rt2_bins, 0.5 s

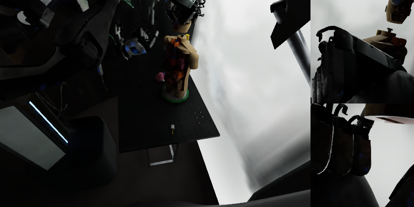R 590 14 391, 54 68 -50, -78 62 0, 62, tips 48 123 77, 53 37 82, 28 80 14, 41 79 -2, 54 79 -14. L 491 199 265, 84 52 -16, 54 -78 31, 76, tips 35 -126 76, 36 -24 81, 23 -73 15, 37 -72 0, 52 -72 -12. Camera 352 -564 630, 14 64 -76, 97 -23 -2

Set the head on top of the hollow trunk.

0 129 130 123 127 116 119 136 128 128 128 128 128 128 128 128 128 128 128 128 128 128 128 128 128 128 128 128 128 45 128 128 128 128 128 128 128 128 128 128 128 128 128 128 128
